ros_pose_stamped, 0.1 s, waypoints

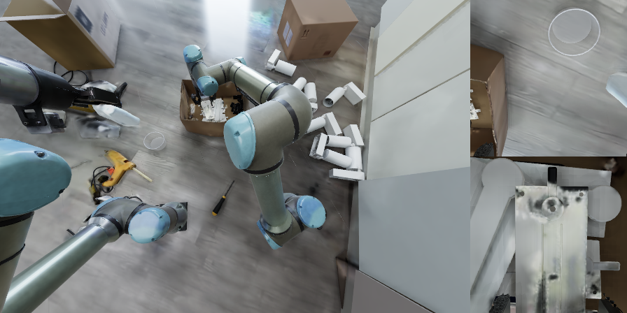R 637 119 67, 0 0 -100, -25 97 0, 62. L 372 367 423, 46 1 -89, -2 100 1, 88. Camera 76 6 771, 29 -6 -96, -7 -100 4
right_pose: {position: {x: 0.6372, y: 0.1186, z: 0.0674}, orientation: {x: 0.124, y: -0.992, z: -0.001, w: 0.001}}
right_gripper: {position: 0.0621}
left_pose: {position: {x: 0.3724, y: 0.3671, z: 0.4227}, orientation: {x: -0.007, y: 0.971, z: 0.006, w: 0.239}}
left_gripper: {position: 0.0876}

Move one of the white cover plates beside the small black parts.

right_pose: {position: {x: 0.6382, y: 0.1168, z: 0.0555}, orientation: {x: 0.126, y: -0.992, z: 0.000, w: 0.001}}
right_gripper: {position: 0.0626}
